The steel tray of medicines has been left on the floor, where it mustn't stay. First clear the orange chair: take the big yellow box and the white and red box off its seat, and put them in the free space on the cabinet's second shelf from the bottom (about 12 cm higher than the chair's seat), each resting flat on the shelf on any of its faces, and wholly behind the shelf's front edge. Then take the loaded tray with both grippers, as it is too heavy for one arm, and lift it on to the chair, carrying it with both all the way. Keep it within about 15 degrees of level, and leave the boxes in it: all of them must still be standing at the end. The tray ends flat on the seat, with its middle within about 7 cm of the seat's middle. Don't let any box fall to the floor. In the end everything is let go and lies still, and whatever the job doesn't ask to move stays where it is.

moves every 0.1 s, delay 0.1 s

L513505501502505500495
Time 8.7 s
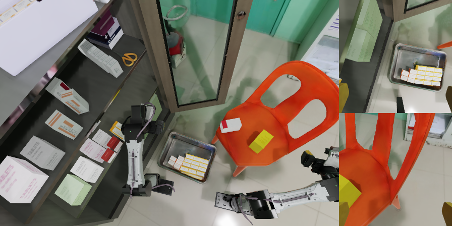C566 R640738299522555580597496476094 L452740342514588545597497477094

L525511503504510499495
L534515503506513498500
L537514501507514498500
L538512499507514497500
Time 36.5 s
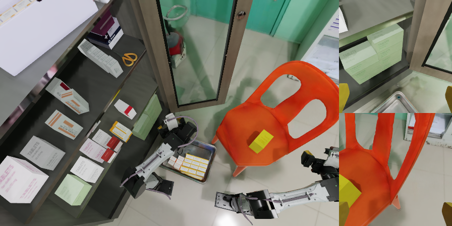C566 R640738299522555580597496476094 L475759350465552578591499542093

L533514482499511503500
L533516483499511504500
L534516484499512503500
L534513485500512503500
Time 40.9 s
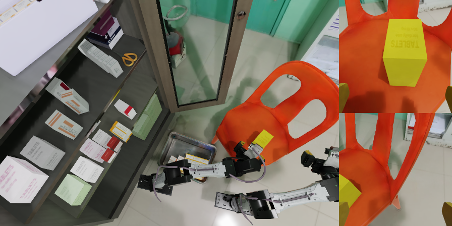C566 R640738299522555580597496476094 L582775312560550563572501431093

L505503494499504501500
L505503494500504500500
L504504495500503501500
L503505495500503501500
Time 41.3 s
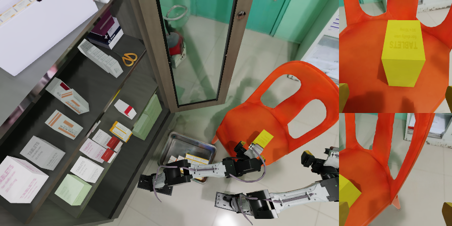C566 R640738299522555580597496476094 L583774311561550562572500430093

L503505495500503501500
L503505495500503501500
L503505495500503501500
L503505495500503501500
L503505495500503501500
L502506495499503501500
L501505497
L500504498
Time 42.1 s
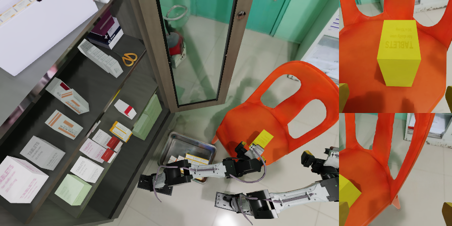C566 R640738299522555580597496476094 L584775310562550561570500429093

L499504499
L499504500
L499504499
L499504500
L499504500
L499504500
L499504500
L499504500
L507509507
L516514515
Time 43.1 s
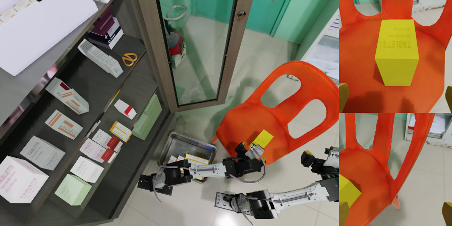C566 R640738299522555580597496476094 L584775310563550560569500428093

L523518521
L525515526
L517503522
L515500521
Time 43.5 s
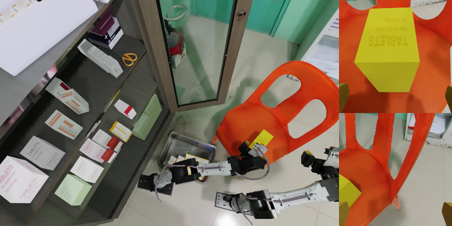C566 R640738299522555580597496476094 L591784314562552559568502427093

L516498518
L517501519
L511501516
L509500515
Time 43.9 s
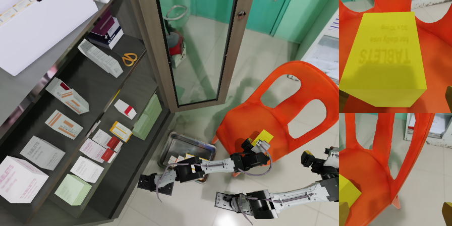C566 R640738299522555580597496476094 L595786318562552559568501427093

L509497514
L509496514
L507498514
L506498513
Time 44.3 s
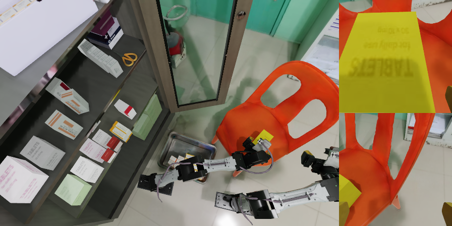C566 R640738299522555580597496476094 L598788320562552559568501427093

L506498513
L506498513
L505497512
L503497510
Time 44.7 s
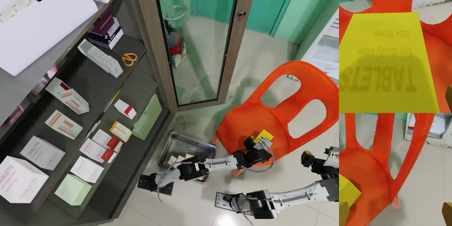C566 R640738299522555580597496476094 L600790322563551559568501427093

L502495508
L501494508
L501494508
L500494508
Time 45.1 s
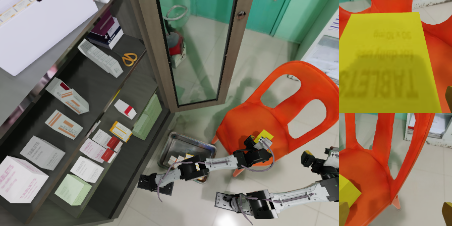C566 R640738299522555580597496476094 L600790323563551559568501427093

L500494508
L500494508
L500494508
L500494508
L500495506
L500498504
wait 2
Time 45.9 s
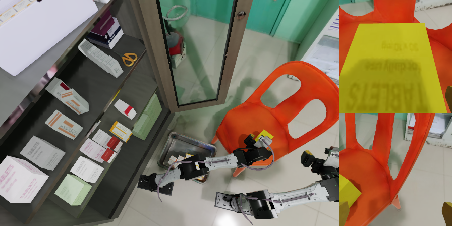C566 R640738299522555580597496476094 L600788324563550559569500427093

hold
L500501500500501501494
L500500500500501501494
L500501500500500501488
L500500500500500500488
L500501500500500500488
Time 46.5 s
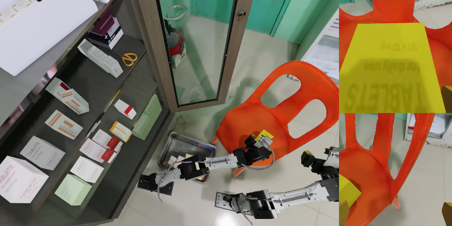C566 R640738299522555580597496476094 L601788324563551559568500427080

L499501500500500500488
L499501500500500500488
L499501499500500500488
L500501498500500500488
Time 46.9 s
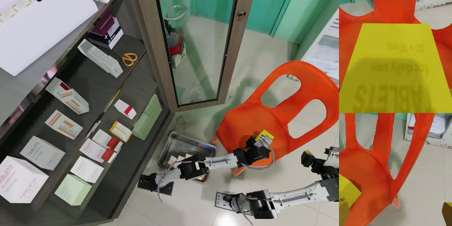C566 R640738299522555580597496476094 L600788325563551559569500427062

L500501498500500500488
L500501498500500500488
L500501498500500500488
L500501498500500500488
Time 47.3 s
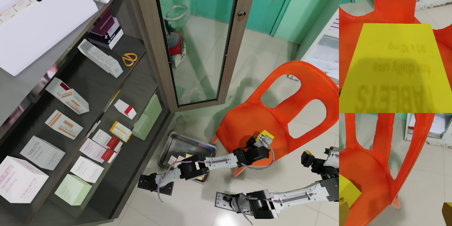C566 R640738299522555580597496476094 L600788325563551559569500427057

L500501498500500500494
L500501498500500500494
L497489497500500500494
L494476497500500500504
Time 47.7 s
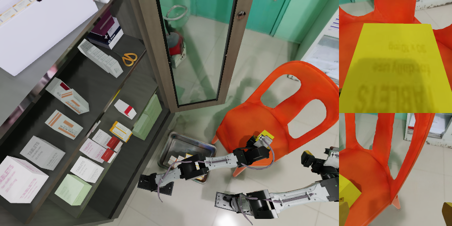C566 R640738299522555580597496476094 L600788325563551559569500427057

L491464497
L489452496
L492454497
L498455499502500494500
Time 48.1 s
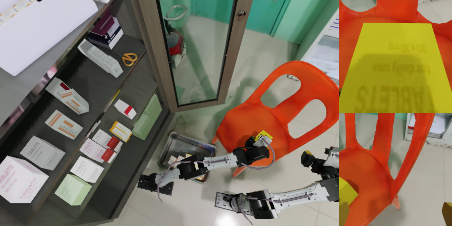C566 R640738299522555580597496476094 L598788324559555559569504427057

L500457500502500493500
L501456500502500492500
L501456500502500492500
L501457500502500492500
